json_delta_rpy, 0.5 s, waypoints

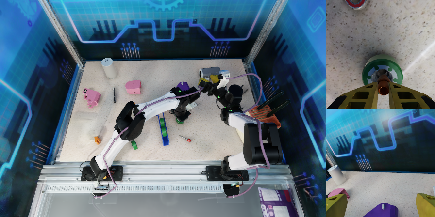R 416 -214 232, 87 50 -1, 47 -83 -30, 70. L 291 -92 47, 9 -9 -99, -77 -64 -1, 11. Camera -164 -8 951, 49 1 -87, 0 -100 -2

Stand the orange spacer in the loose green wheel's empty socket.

{"right": {"position": {"x": 0.1, "y": 0.1, "z": -0.4}, "rotation": {"roll": 0.0, "pitch": 0.1, "yaw": 0.0}, "grip": 0.76}, "left": {"position": {"x": 1.2, "y": 0.1, "z": -9.2}, "rotation": {"roll": -0.1, "pitch": -0.2, "yaw": 0.5}, "grip": 0.00}}
